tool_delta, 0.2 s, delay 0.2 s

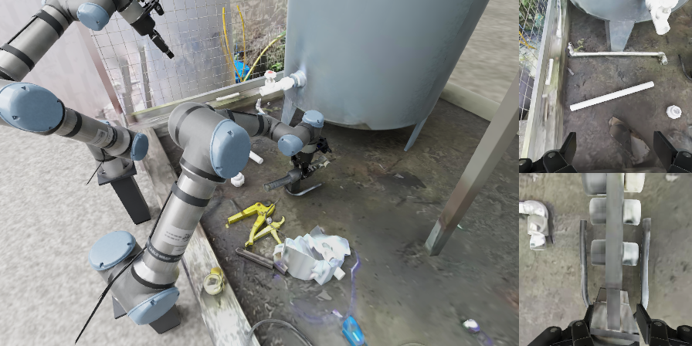R 178 843 831, -5 99 9, 51 10 -85, 52. L -366 424 1108, 44 86 25, 45 2 -89, 88. Camera 958, 0 71 70, 100 0 0

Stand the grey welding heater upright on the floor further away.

R500502523500500500460
